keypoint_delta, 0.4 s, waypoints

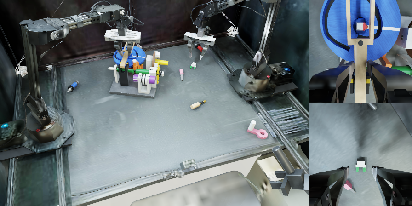R 208 817 1057, -10 97 -23, 92 1 -38, 42. L -134 714 943, 4 99 11, 99 -2 -14, 20. Camera 864, 0 74 67, 100 0 0

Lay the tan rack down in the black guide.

R500500500500500500500500500 L500506500481501503519500497
